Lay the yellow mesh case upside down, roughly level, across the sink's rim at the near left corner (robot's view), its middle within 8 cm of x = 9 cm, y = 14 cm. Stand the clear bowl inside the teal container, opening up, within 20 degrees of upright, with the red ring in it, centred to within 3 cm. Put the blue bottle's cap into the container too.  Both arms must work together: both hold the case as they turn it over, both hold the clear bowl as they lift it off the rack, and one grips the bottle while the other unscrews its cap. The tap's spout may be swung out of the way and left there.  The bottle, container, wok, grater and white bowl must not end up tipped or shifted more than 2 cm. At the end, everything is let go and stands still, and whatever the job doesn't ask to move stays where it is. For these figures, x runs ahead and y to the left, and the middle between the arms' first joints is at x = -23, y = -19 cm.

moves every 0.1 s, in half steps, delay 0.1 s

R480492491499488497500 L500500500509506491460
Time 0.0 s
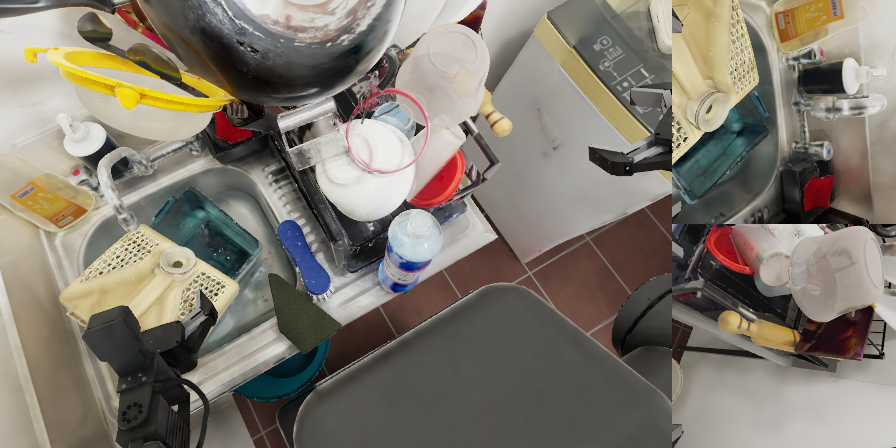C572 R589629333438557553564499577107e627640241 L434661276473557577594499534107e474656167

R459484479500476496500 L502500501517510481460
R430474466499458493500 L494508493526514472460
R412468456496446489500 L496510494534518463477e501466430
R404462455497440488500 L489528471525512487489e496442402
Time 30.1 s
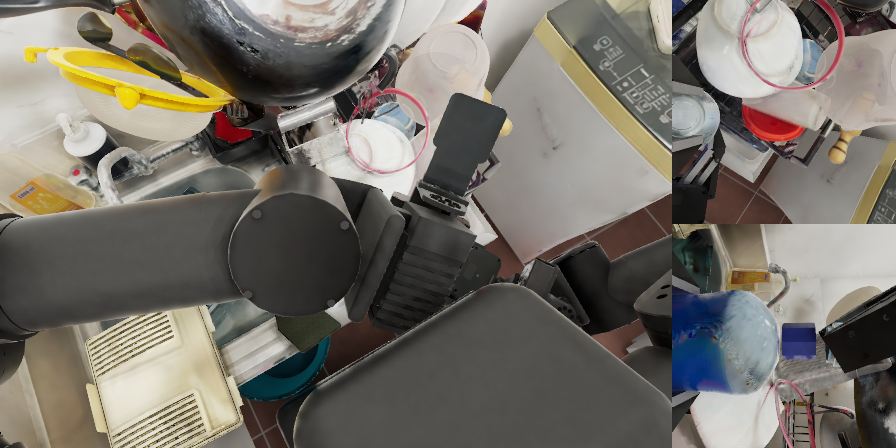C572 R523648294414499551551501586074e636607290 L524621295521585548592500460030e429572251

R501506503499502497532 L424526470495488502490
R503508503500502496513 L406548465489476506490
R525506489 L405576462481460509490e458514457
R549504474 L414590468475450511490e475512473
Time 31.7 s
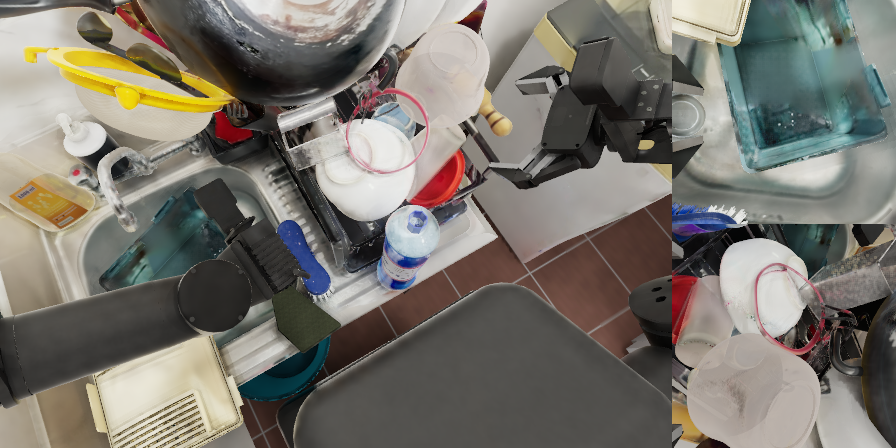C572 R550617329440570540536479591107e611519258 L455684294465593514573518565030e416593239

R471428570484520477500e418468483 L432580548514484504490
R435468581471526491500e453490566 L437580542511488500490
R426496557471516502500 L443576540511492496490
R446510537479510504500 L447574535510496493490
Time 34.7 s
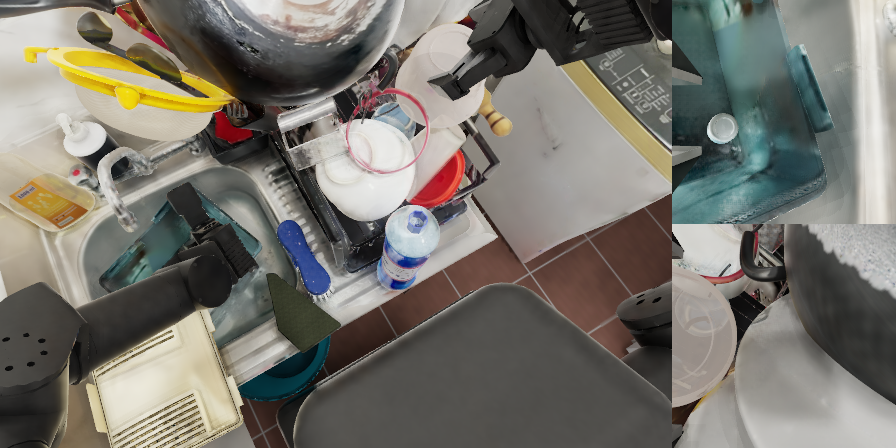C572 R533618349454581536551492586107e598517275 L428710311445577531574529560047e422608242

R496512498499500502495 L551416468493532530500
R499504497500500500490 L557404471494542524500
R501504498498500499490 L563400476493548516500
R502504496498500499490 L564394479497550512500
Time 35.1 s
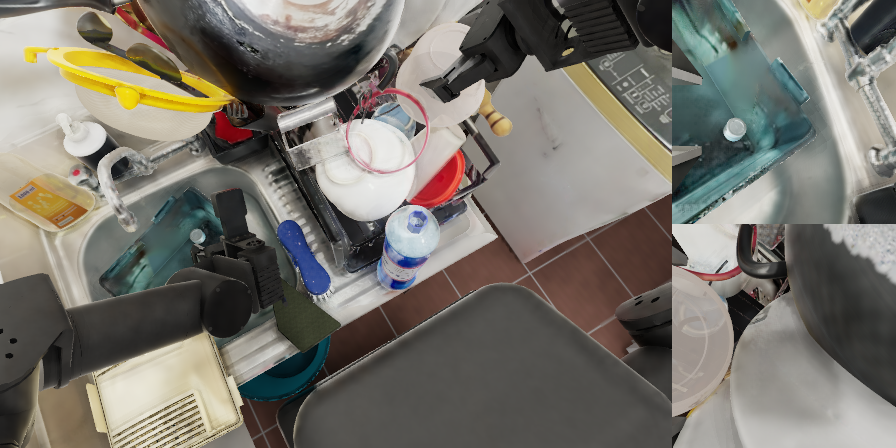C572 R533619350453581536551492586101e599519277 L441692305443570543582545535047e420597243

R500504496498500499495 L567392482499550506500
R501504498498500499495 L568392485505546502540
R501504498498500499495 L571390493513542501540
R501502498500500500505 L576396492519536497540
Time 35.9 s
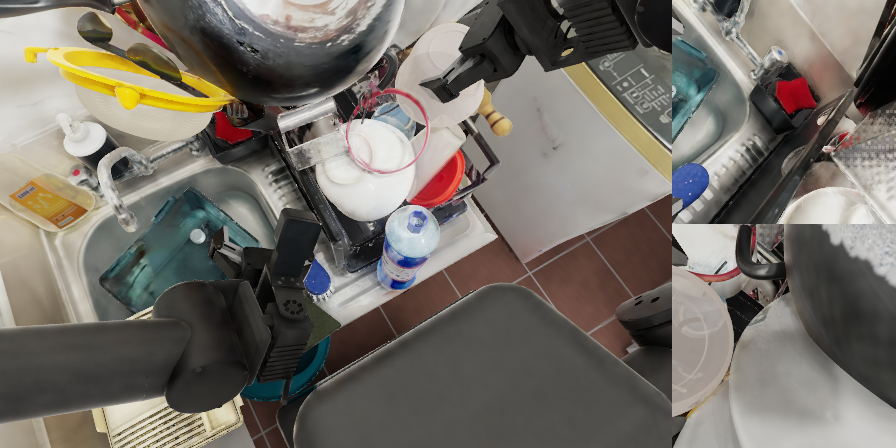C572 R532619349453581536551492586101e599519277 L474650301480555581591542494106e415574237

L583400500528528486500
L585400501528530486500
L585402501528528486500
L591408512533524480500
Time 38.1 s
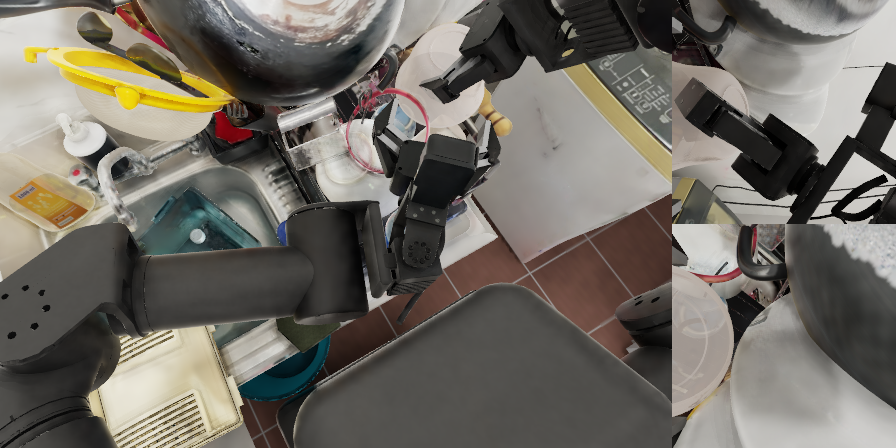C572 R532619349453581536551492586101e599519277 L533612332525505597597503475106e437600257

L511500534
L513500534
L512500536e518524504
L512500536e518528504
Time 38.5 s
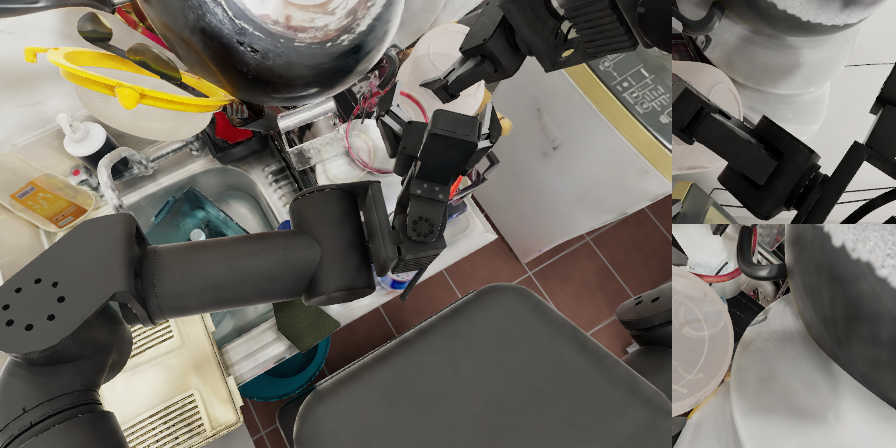C572 R532619349453581536551492586101e599519277 L535612339525504597597504475106e440601258

L511504534
L512502532499500497500
L508500517499500497495
L503498503501500498495
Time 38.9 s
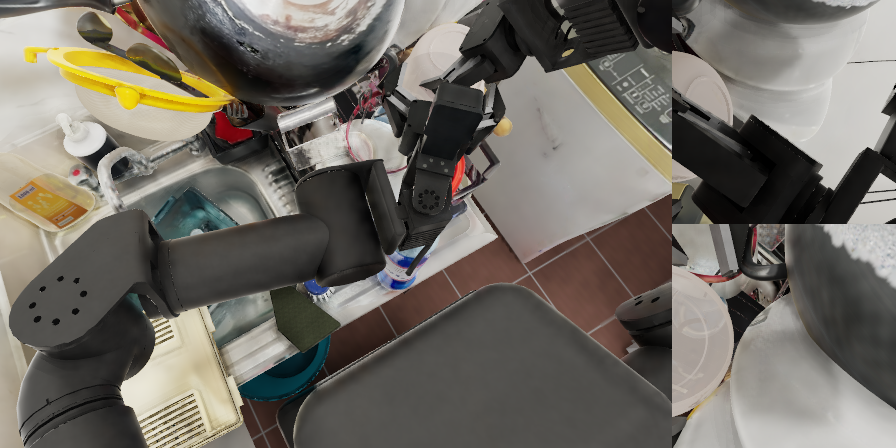C572 R532619349453581536551492586101e599519277 L536613345525505597597502475105e443604259

L503500499500500500495
L503500499500500500495
L503500499500500500495
L503500499500500500495
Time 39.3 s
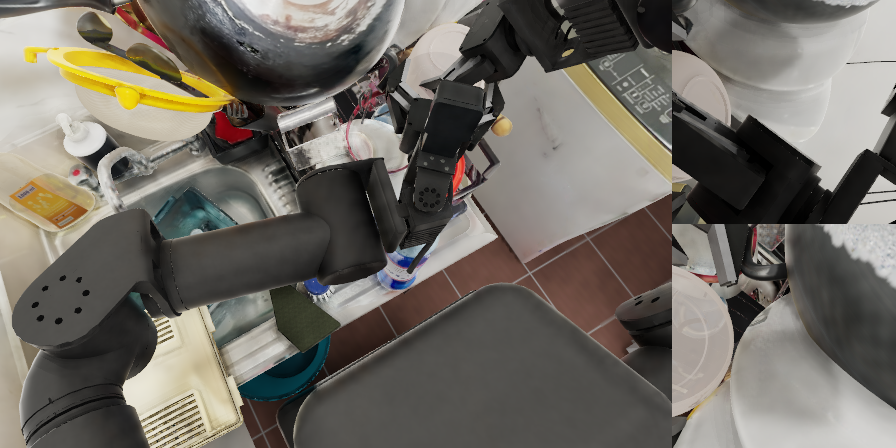C572 R532619349453581536551492586101e599519277 L536613345525504597597502475098e443604259

L500500500500500500495
L500500500500500500495
L500500500500500500495
L500502500500500500495
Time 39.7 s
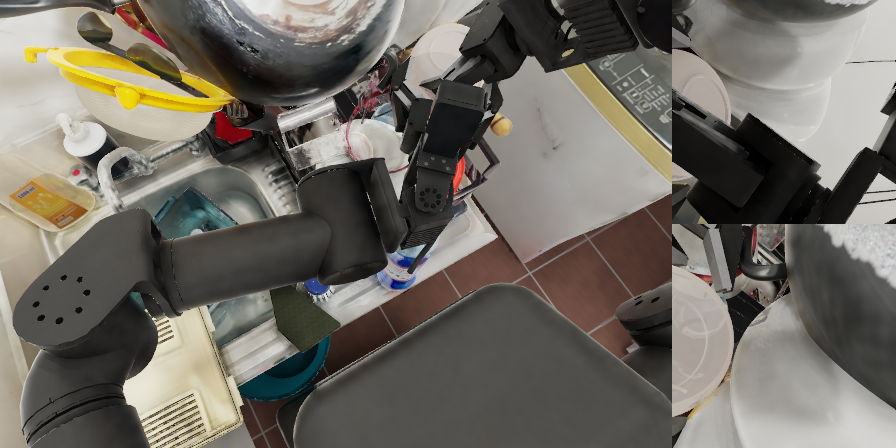C572 R532619349453581536551492586101e599519277 L536613345525504597597502475092e443604259

L500502500500500500495
L500500500498500499495
L500500500498502499495
L500500500500502500495
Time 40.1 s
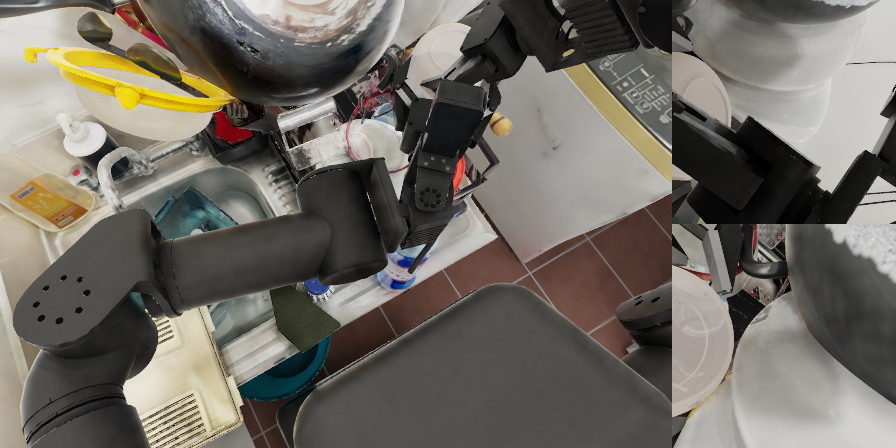C572 R533619350453581536551491585101e599519277 L536613345525504597597501475089e443604259

L501500498500500500495
R496502498 L503502499500500500508
R496502498
R496502498
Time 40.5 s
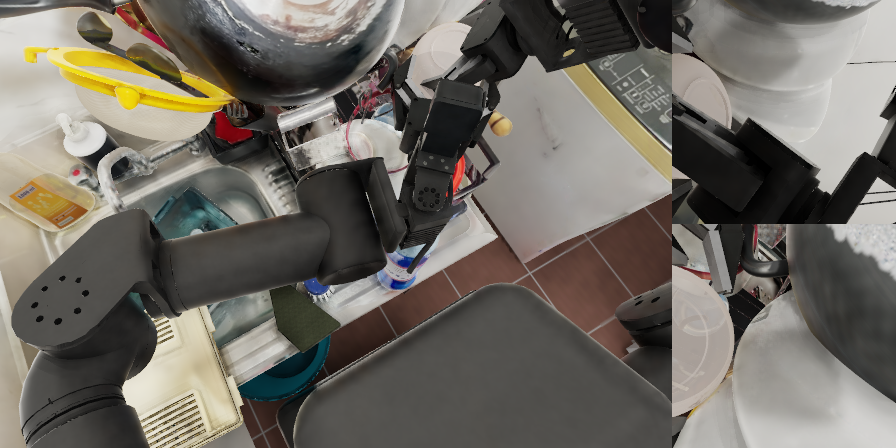C572 R533619350453581536551491585100e599519277 L536613345525504597597501475088e443604260

R496502498
R496502498
R496502498
R496502498
R496502498
R496502498
R496502498
R496502498
R496502498
R496502498
R496502498
R496502498
R496502498
R506490496 L510490498
R513478495 L517478497
R512464497 L517464497
R505456498 L512456499
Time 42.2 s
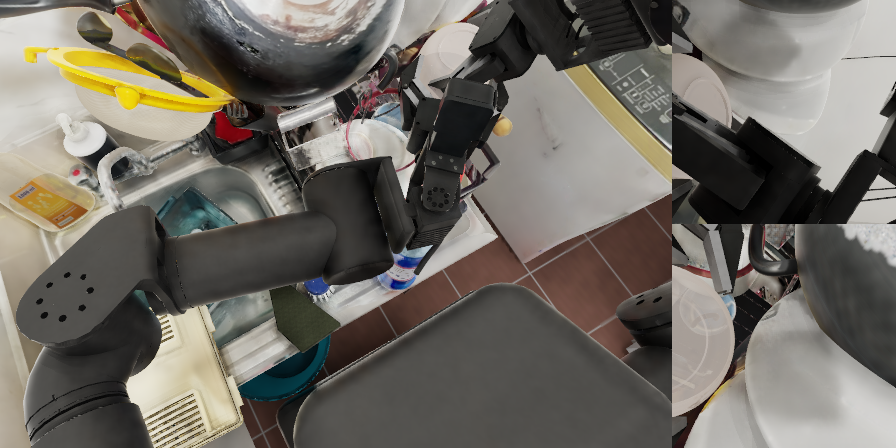C572 R536616349454582535552492585100e600518274 L539610344526506597597501474088e444603260

R503452493 L507450494e505494504
R501448487 L508448488e501494503
R503444484 L509444484
R506442481e523498453 L510442483
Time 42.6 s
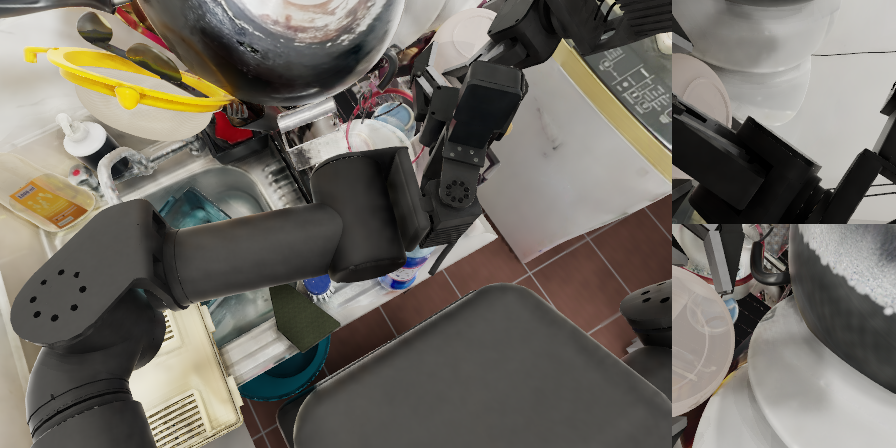C572 R538608346455582535552492585100e602516266 L542602342525506597597502474088e446600262

R506444483e526502457 L512444483
R504446486 L509446484
R499464493 L503464493
R494480499 L500480500
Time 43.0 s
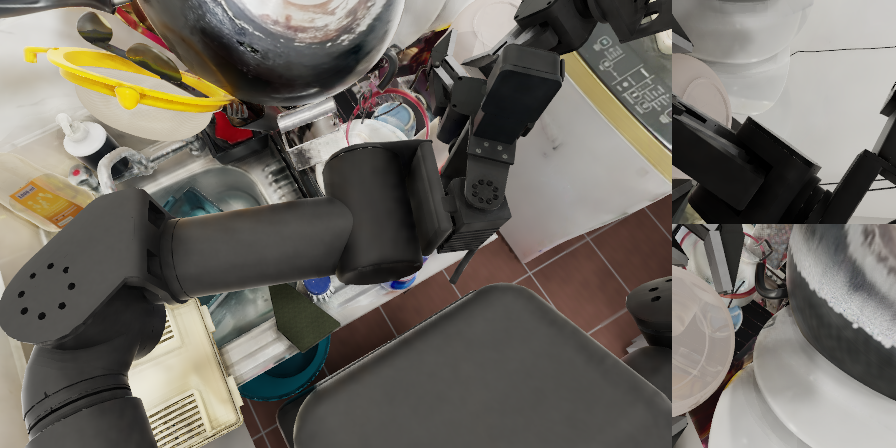C572 R541600343454581536552492585100e605516259 L544594338526505597597501474088e447596263

R493490501 L497492501
R493492501 L497492501
R493492501 L497492501
R493490501 L497492501
R494492499 L497494501
R496496500
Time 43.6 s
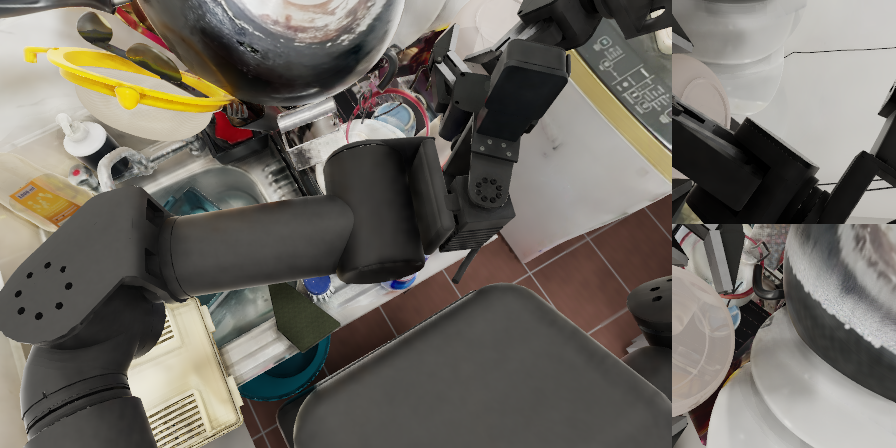C572 R541599343454581536551492585100e605516258 L544593339525505597597502475088e447596263

R496498500
R496498498
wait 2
L500500500500500500519
L500500500500500500518
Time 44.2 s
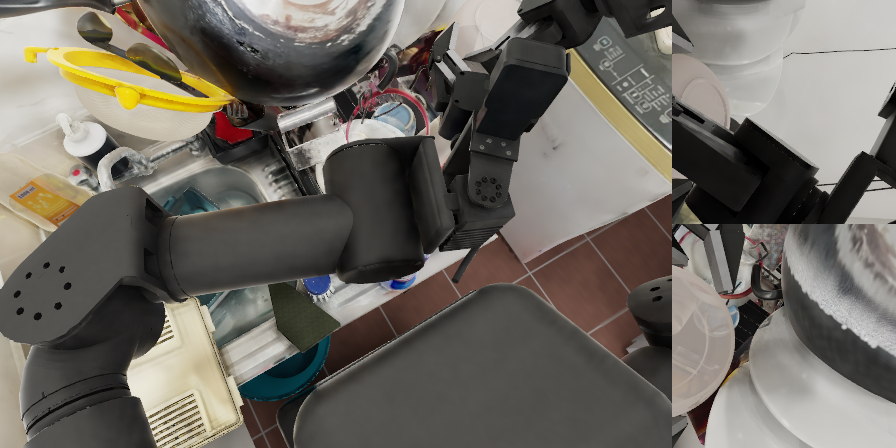C572 R540599343453581535551492586100e605516258 L544593339525505597597502475093e447596263

L500502500500500500513
R503498503
R503498503
R503500503
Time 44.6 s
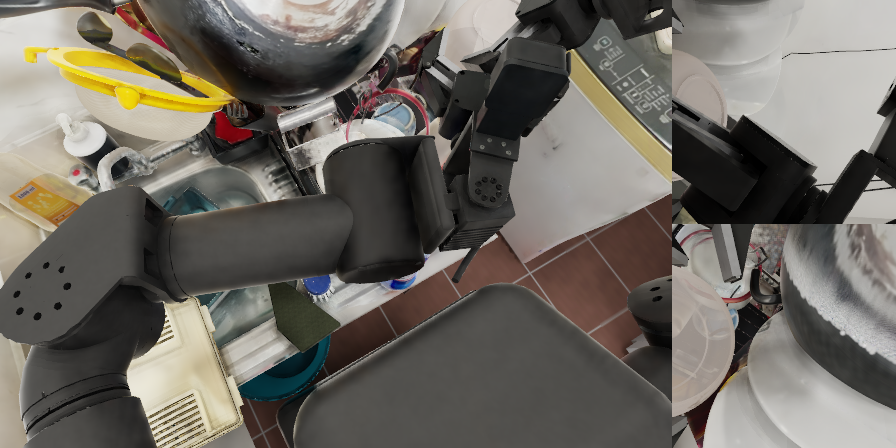C572 R540599343453581535551492586100e605516258 L544593339525504597597502475106e446596262

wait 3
L494500473
L488498449
L483494420499504497500
L479490405499508497500
R503496497494498513500 L493470407497528483494
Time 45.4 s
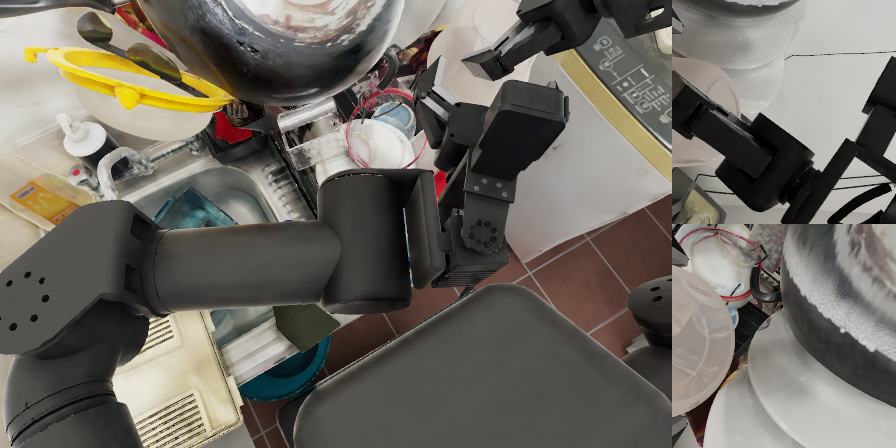C572 R540599343453581536551492586100e608517259 L541591324528504596596500472106e440597259

R505490494489496526500 L509450416495544472494e435528453
R511482490483494543500 L509442432495546467488e443534452
R515478485478492554500e609574512 L512442440493546466488
R518476484476492559500e608586513 L505456459496534474488
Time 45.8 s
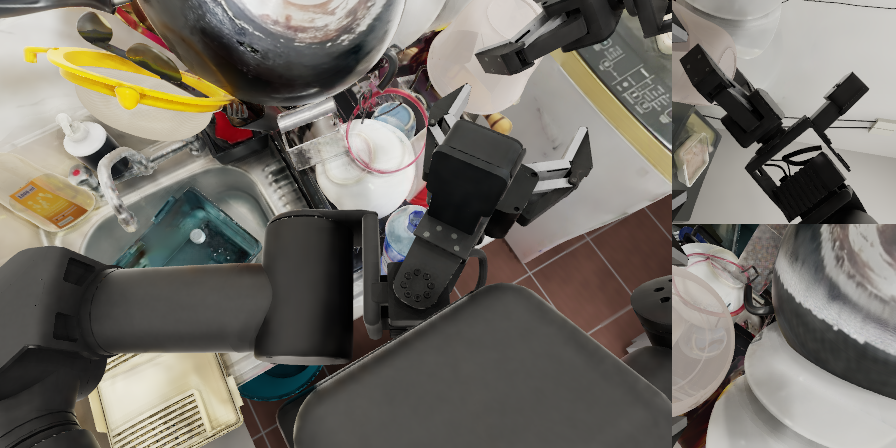C572 R542596340432569524546515588100e619525260 L545581308560498580578479441093e430601252

R515474485477492560500 L501468474498522484488
R516474488477492560500 L499488487497510492488
R517478486476492559500 L496494498499502497488
R516480488476492559500 L500498500500500500488
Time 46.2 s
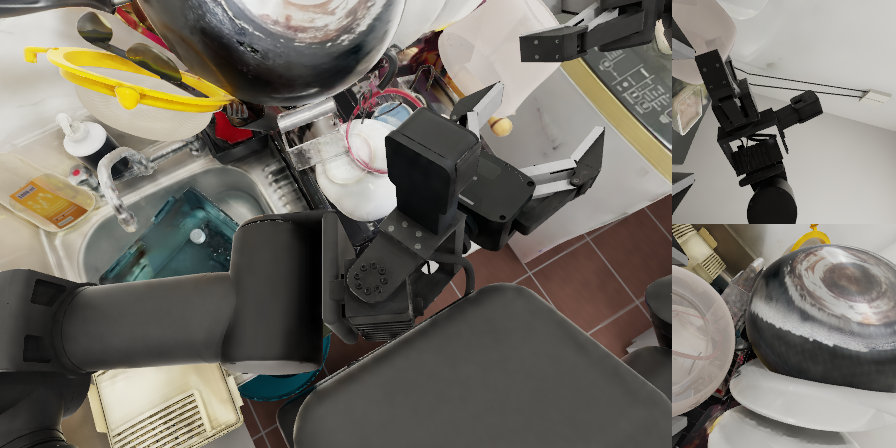C572 R545591337407536509526546585100e635540263 L546577304568495573570472434077e426602248

R516480489476492559500 L497498501500500500488
R513482491476492559500 L497498501500500500488
R512484492476492559500 L497498501500500500488
R510488492476490557500 L500500500500500500488
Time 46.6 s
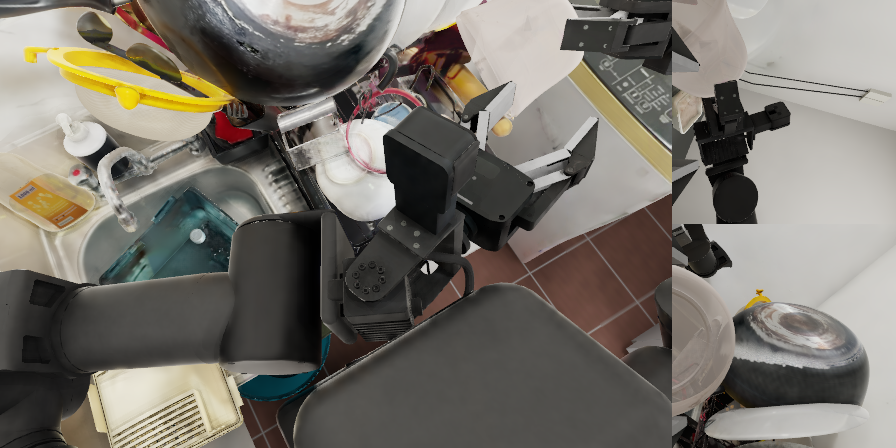C572 R548587335400494500496565575100e642553268 L545577304568494573570472434061e426602248

R510490492476490557500 L500500500500500500488
R510490492474490558500 L500500500500500500488
R510490493474490558500 L500500500500500500492
R508490493477490556500
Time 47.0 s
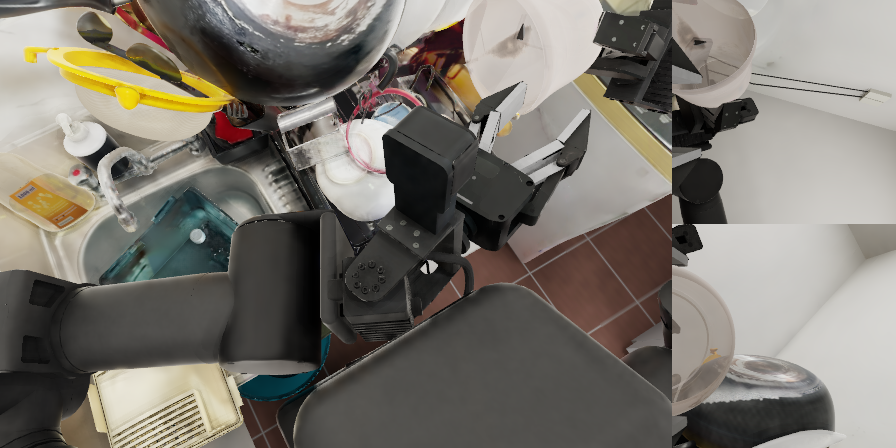C572 R551584334412453498462568562100e644565276 L545577304568494573570472434046e426602248

R509490491478490554500
R506492492482492540500
R501494494487494529500
R500494496495496515500
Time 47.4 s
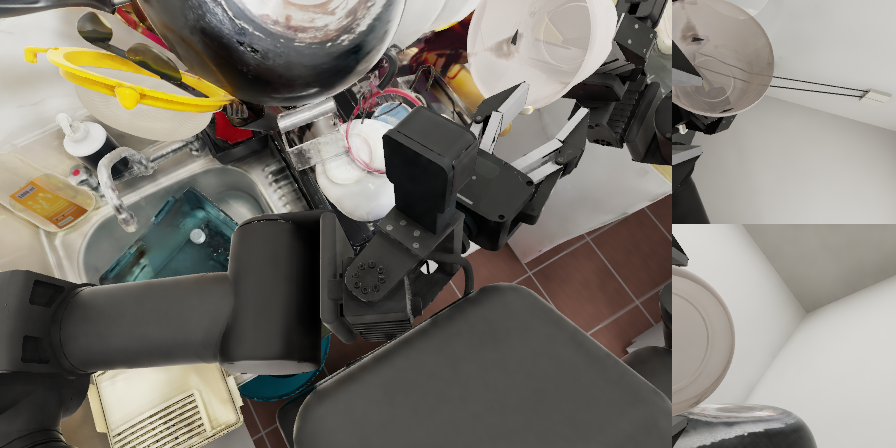C572 R553582333430429502439561552100e643574282 L545577304568494573570472434045e426602248

R498498495
hold
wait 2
L510498511
L521496522
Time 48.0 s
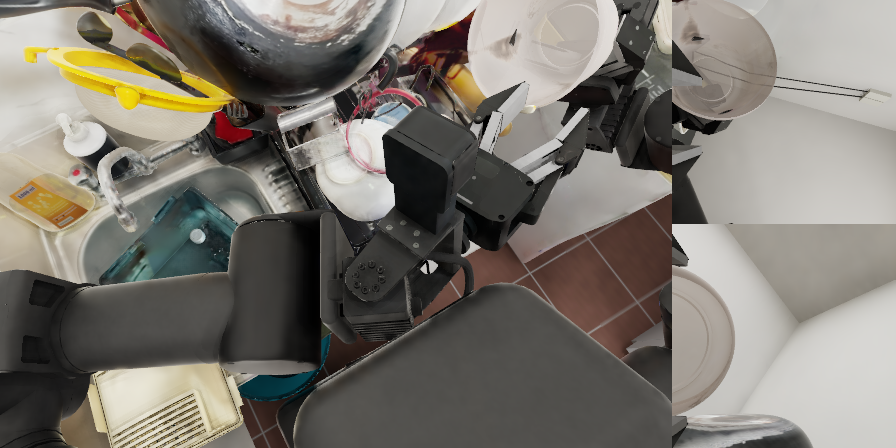C572 R552582332431427502438560551100e643575283 L546577305567495574570472434045e427602249

L527496528
L529496528
L529498528
L529498528
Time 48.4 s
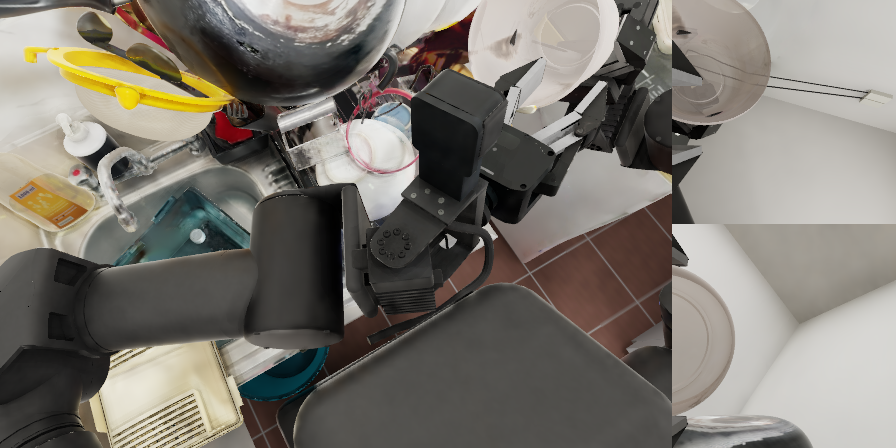C572 R552582332432427501438559551100e643575283 L551576311567494574570472434045e432602253

L528498526
L526498525
L516500514500500500460
L507500503499500502460
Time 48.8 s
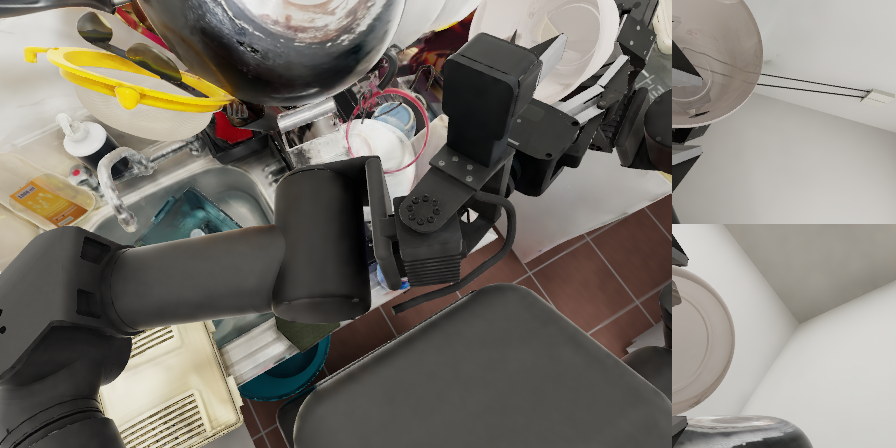C572 R552582332432427501438559551100e643575283 L555575316567494574570472434032e436601256

L503502499499500502468
L500500500500500500487
R499500502500500500504 L500500500500500500491
L501500498500500500491
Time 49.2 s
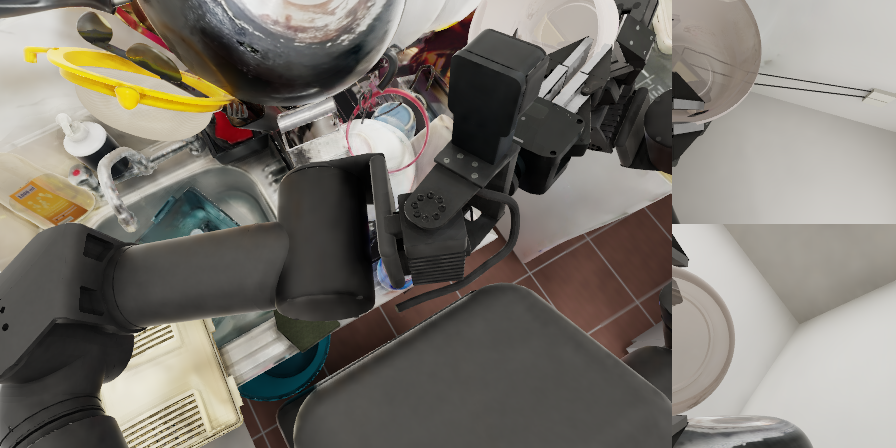C572 R552582332432427501437559551099e643575283 L555575316567495574570472434010e437600257

L501500498500500500491
hold
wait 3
R502500501500500500514
R502500501500500500508
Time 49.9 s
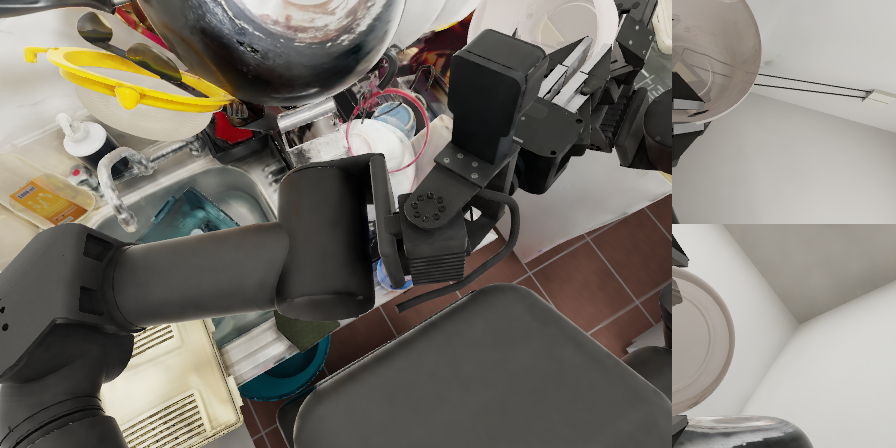C572 R552582332432427501437559550100e643575283 L555575316567495574570472434009e437600257

R500500500500502500506
hold
hold
hold
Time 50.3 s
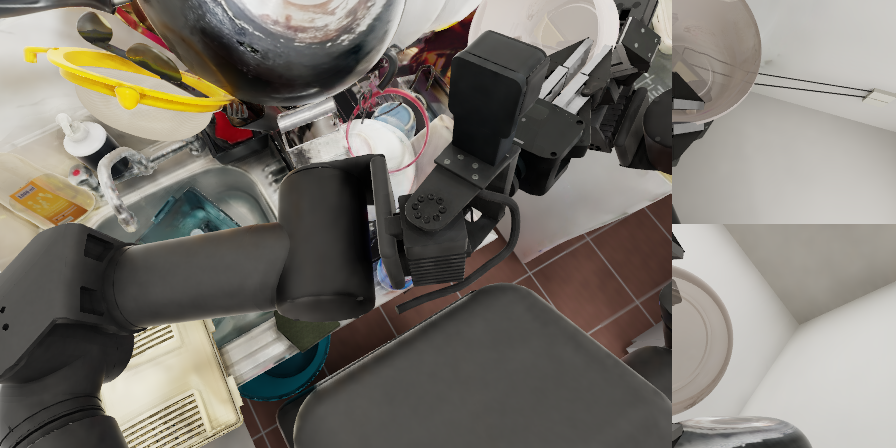C572 R552581332432427501437559551107e643575283 L556575316567495574570472434009e437600257

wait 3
R515516500
R529532500
R543550502 L483510488491506509491
R552558501 L468522473485510519491
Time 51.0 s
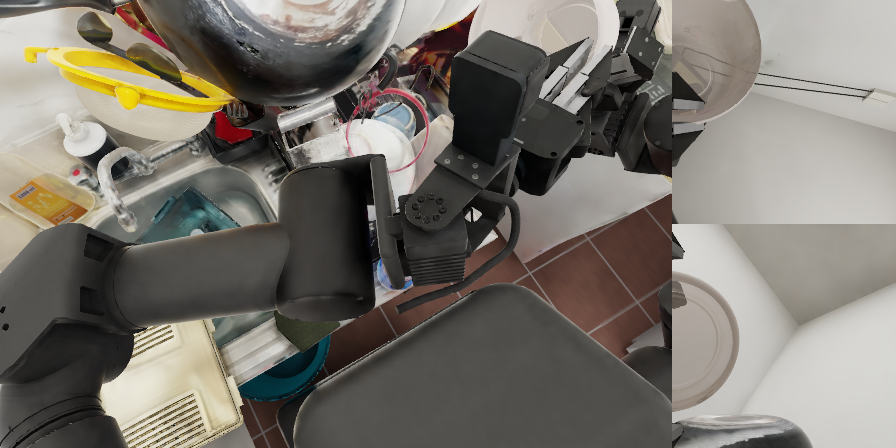C572 R558586332432426501437559551107e643576283 L555577314570500572569471433009e434597255

R543552502 L440524458478512534491
R530540501 L427534443470516543491
R513520499 L416526443471518546491
R503508499 L417530441471518546491
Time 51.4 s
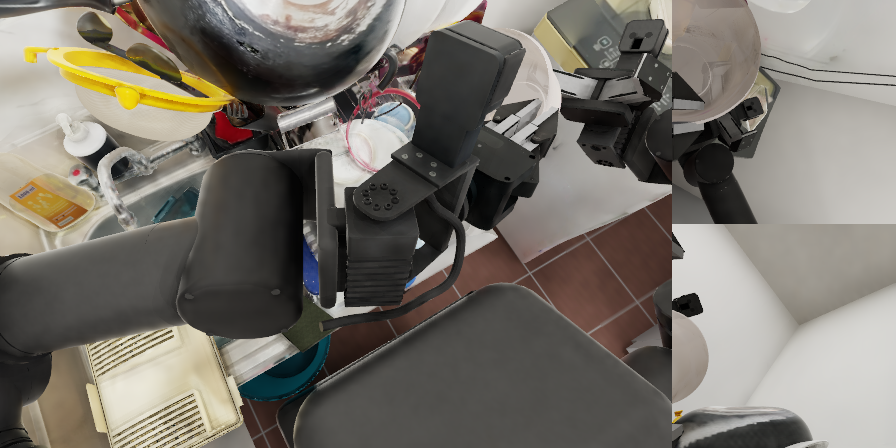C572 R564594332432427502438559551107e643576283 L543587302573536557567474430009e424583248

L415530446470516548491
L415534444468518547491
L411542449468510547491e503434479
L408554452467504549491e510444487
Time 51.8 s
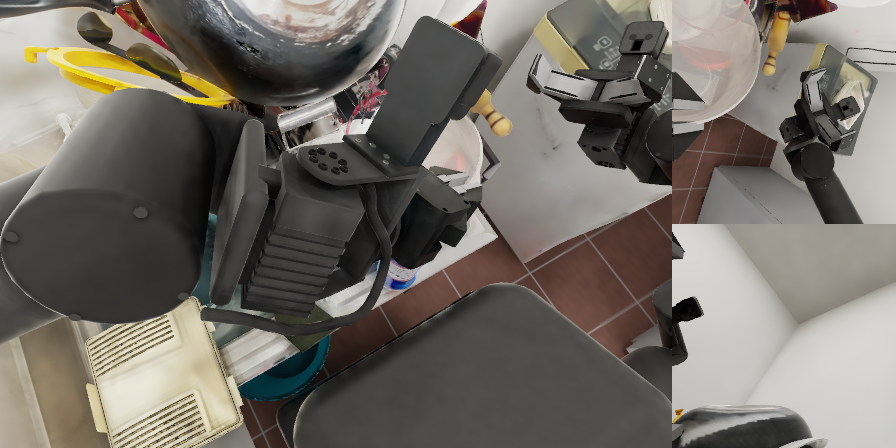C572 R564594332432427502438559551107e643577283 L525596289560572535566479428009e420566240

Re505512494 L409566459472494547491
Re505512494 L409574468477482547491
R501496503 L408584476482472545491
L409588483490464542491
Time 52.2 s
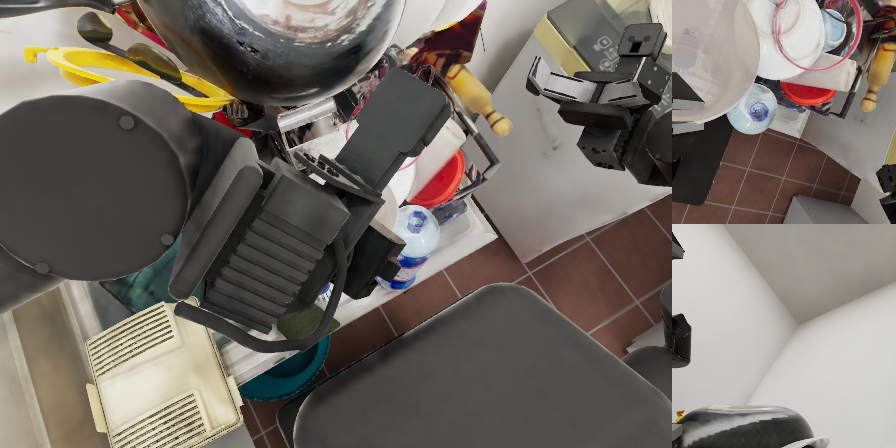C572 R564594332432427502438559551107e644578283 L507611282530592524579491439009e421557236

L411594488495456540491
L414596492499452537491
L416598497502452534491
L417598500504454530491
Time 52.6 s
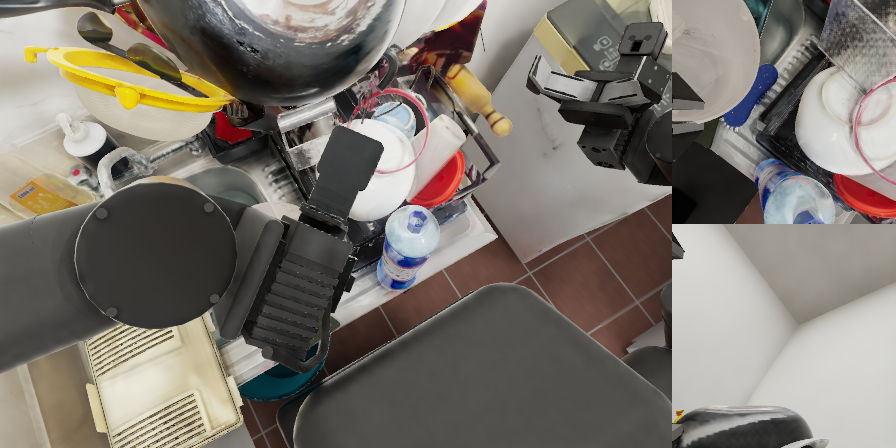C572 R564594332432427502438559551107e644578283 L489630282494595530595515471009e420555234

L418596507506456525491
L418596511508458521491
L418594520511460516491e499530517
Re505510494 L420594528512464512491e503530519
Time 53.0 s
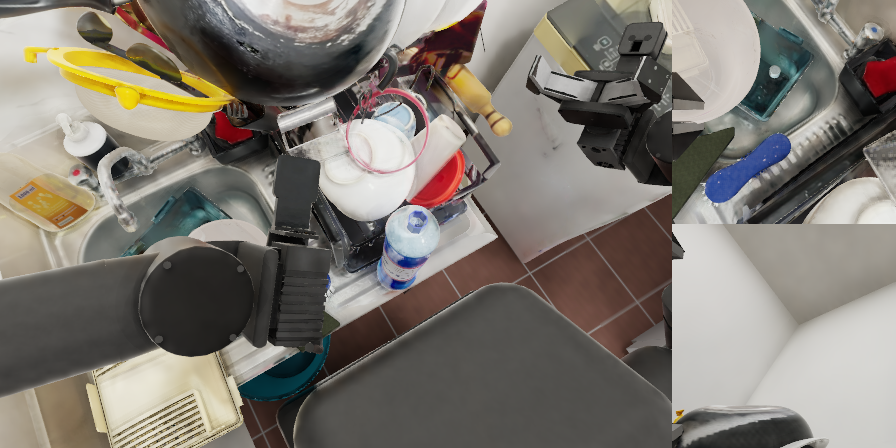C572 R564594332432427502438559551107e644578282 L472649287470590532595530504009e418562236

Re505510494 L417586537517468512491
L418584542521468507491
L419586545520470505491
L417586544520470505491e496562514
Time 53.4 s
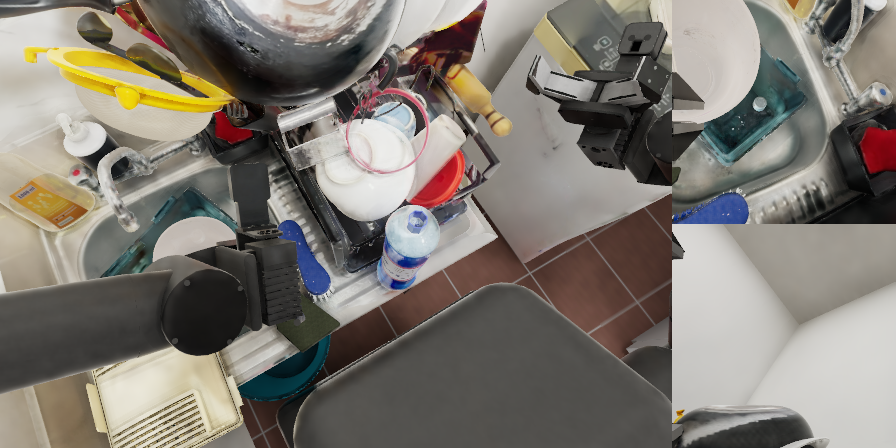C572 R564594332432427502438559551107e644579282 L455664298456581538589533530009e418572239

L418586546523470504491
L420586545523472504491
L429592536516474498491
L440598526510478492491
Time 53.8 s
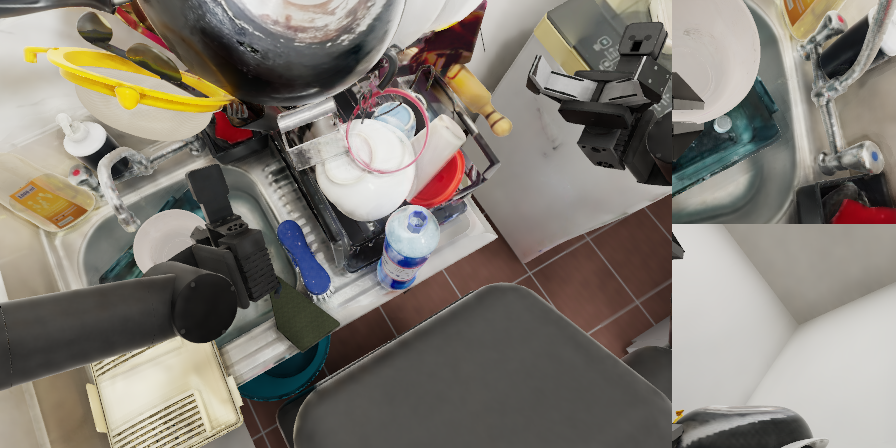C572 R564594332432427502438559551107e644579282 L438680309447574542580527553009e417585241

L458596510502486481491
L474594495494490473491
L480574491493492477491
Re503510493 L484556491493496481491e489536475
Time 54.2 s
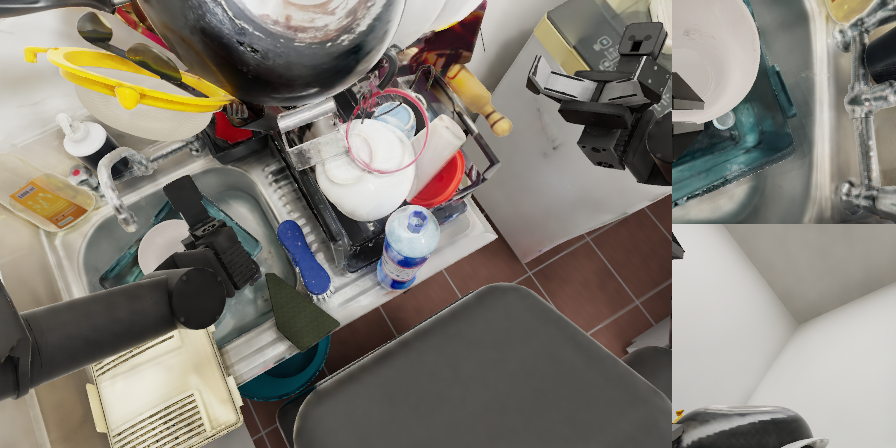C572 R564594332432427502438559551107e644579281 L432698310456582538579515559009e417595239

Re503510493 L492530494496498489491e491524481
L494512495
hold
hold
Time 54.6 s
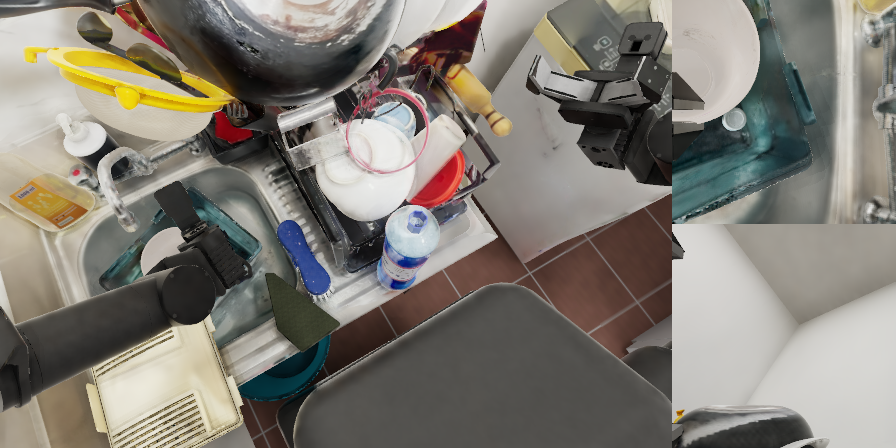C572 R564594332432427502438559551107e645580281 L431701309459584536579513560009e415598237

hold
hold
hold
hold
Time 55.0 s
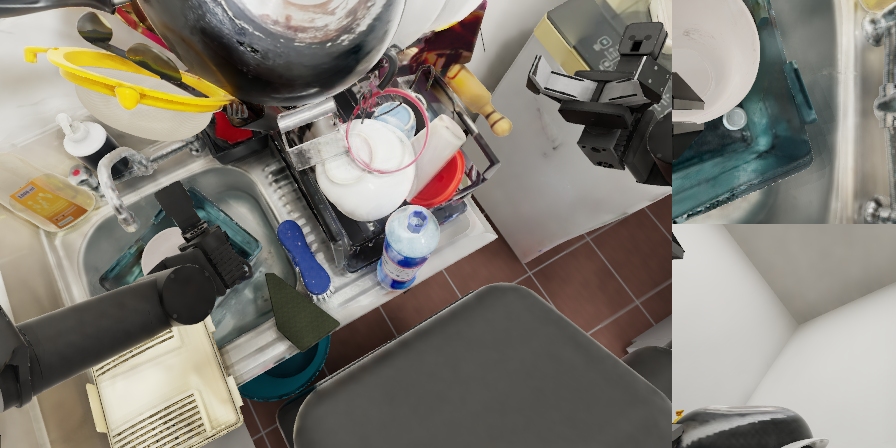C572 R564594332432427502438559551107e645580281 L431701309460584536579512560009e416599237

L499514502502500501491
L498528505
L501540503502502501491
L501542503504502502491
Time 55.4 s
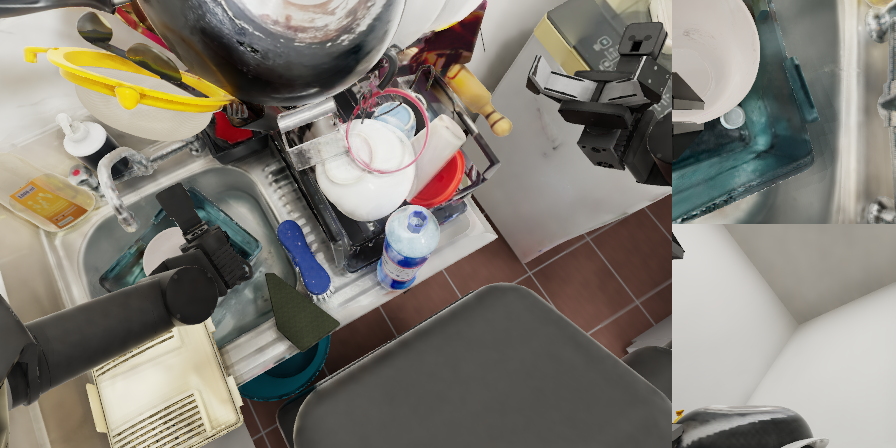C572 R564594332432427502438559551107e645580281 L431705311460583538579511560009e417601238

L500540500
L500536500502502501491
L500520500502502501536e502520495
L502510496498500499536e499512493
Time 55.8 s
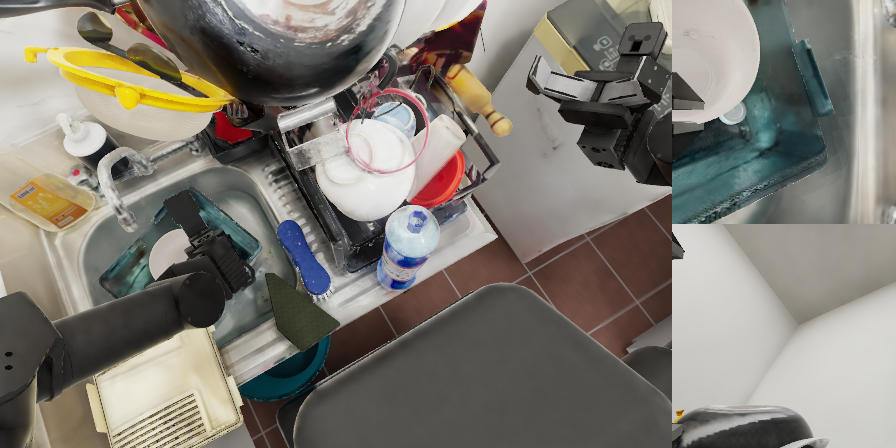C572 R564594332432427502438559551107e645580281 L431712311460582540580511558016e419606239

L501502498498498499528
L498500499500498500509
hold
hold
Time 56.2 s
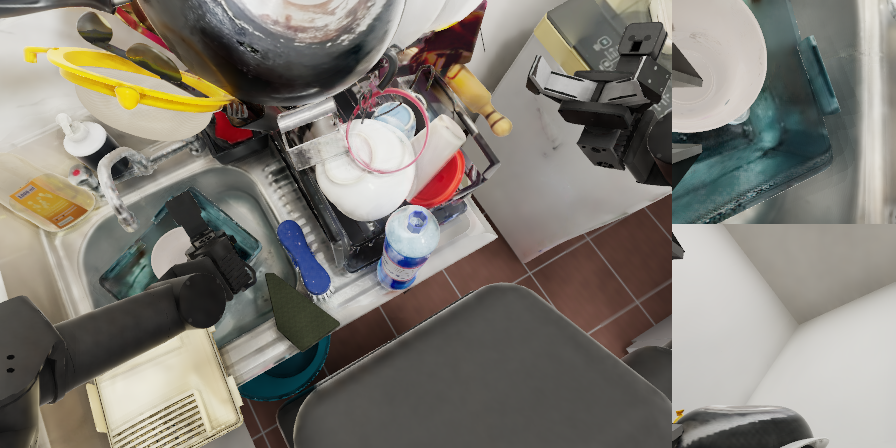C572 R564594332432427502438559551107e645580281 L431712311460583539580511559043e418606238

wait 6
L508478501497508503500
L518456504493514506500
L531430505494522513491
L539418500494528517491
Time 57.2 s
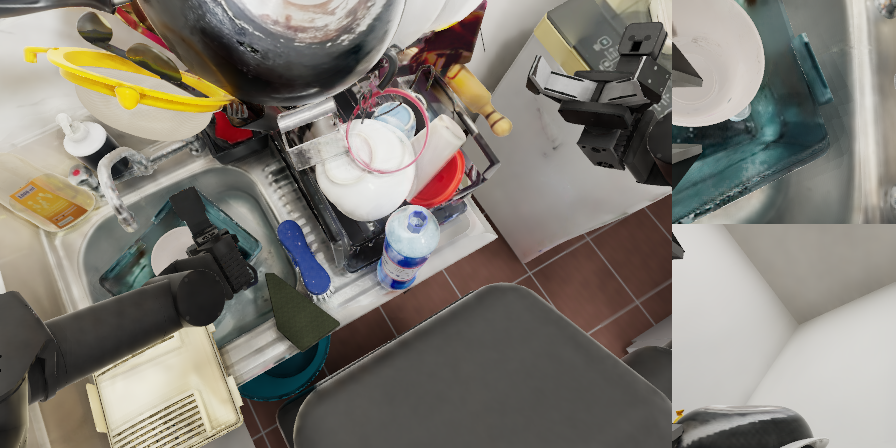C572 R564594332432427502438559551107e645580281 L434705311459582539584517552041e417601239

L559414481497540525494e488454497
L570412466503548532500e489458495
L580418453502548529500
L580416455502548529500
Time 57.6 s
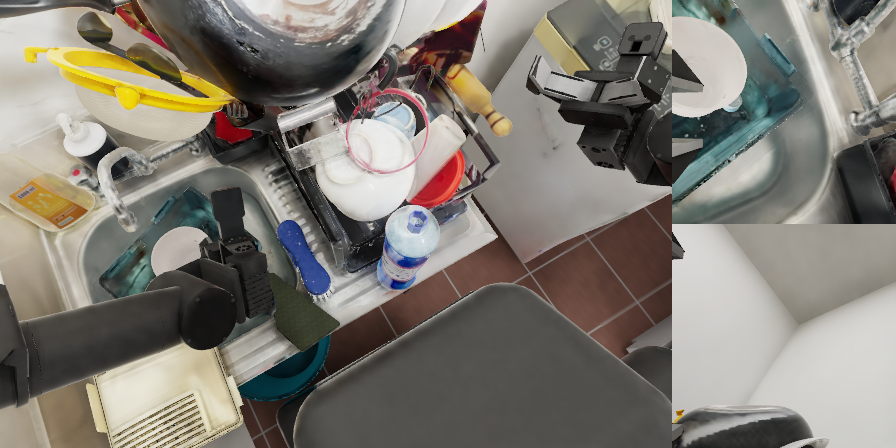C572 R564594332432427502438559551107e645580281 L448687304457573552590536525036e416591240

L584410465503548523500
L583406471503546519500
L578400487505540509500
L579398496504536502500
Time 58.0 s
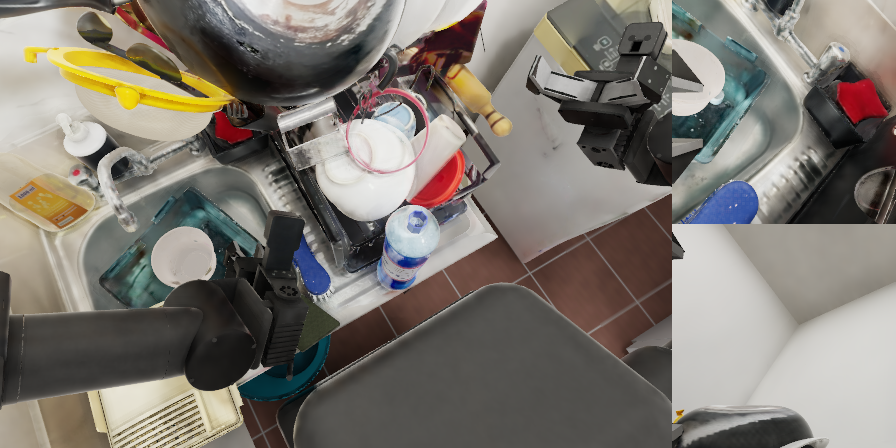C572 R564594332432427502438559551107e645580281 L465669297467568566588547497036e418579241

L576392506504532495500
L578390513504532491500e503428479
L574390516505530489500e501432474
L575390514506528487500
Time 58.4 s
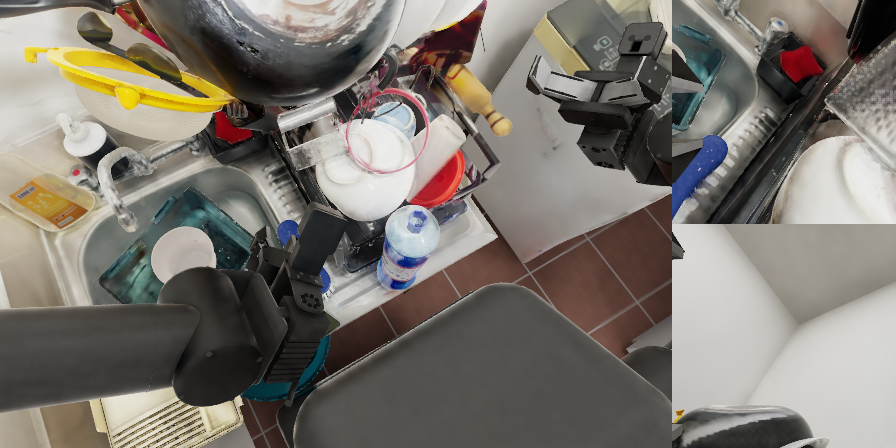C572 R564594332432427502438559551107e645580281 L481649298486569571588541477036e419564239

L580394518508530488500
L586400523508534486500
L596422534511538481500e502492496
L603440544513538475500e499522513
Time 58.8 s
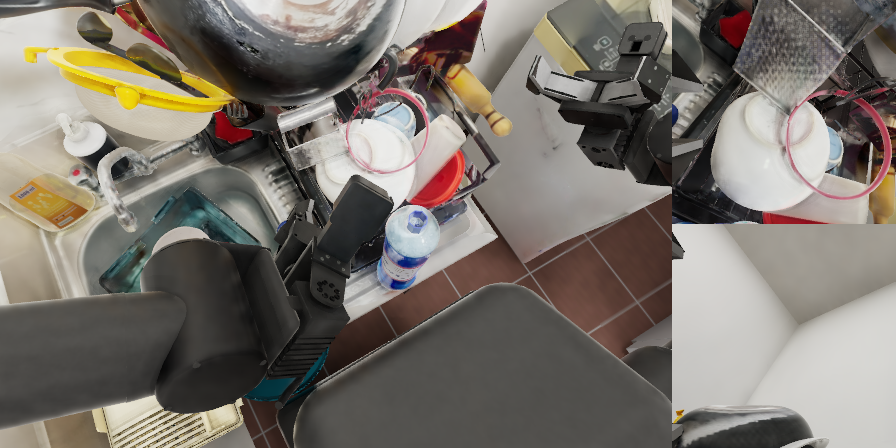C572 R564594332432427502438559551107e645580281 L499630303513565575584533457036e421556236

L605464545509538471500
L605476545508538473500
L578488535507528479500
L555494525504518486500e504542526
